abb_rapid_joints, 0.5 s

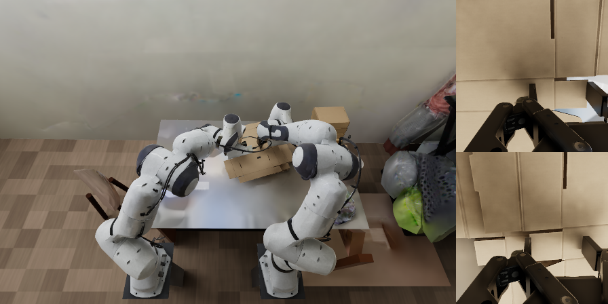R joints -24 35 25 -109 -13 139 -11, 622 -282 60, -3 10 -99, -29 95 11, 61. L joints -37 39 2 -99 -8 142 -48, 559 -100 59, 2 -9 -100, -28 96 -9, 60. Camera -142 -31 1247, 52 -2 -86, 0 -100 2
T_ROB_R: MoveAbsJ [-23.9,34.9,25.4,-109.0,-13.1,138.6,-10.9], vmax, fine, tool0;
T_ROB_R: g_MoveTo 60.8;
T_ROB_L: MoveAbsJ [-37.1,38.7,1.9,-98.7,-7.7,141.6,-47.9], vmax, fine, tool0;
T_ROB_L: g_MoveTo 59.8;

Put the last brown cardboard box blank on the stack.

T_ROB_R: MoveAbsJ [-24.9,38.4,23.7,-103.4,-13.1,136.0,-12.9], vmax, fine, tool0;
T_ROB_R: g_MoveTo 59.9;
T_ROB_L: MoveAbsJ [-37.4,47.0,1.3,-85.0,-7.5,136.7,-48.2], vmax, fine, tool0;
T_ROB_L: g_MoveTo 59.9;
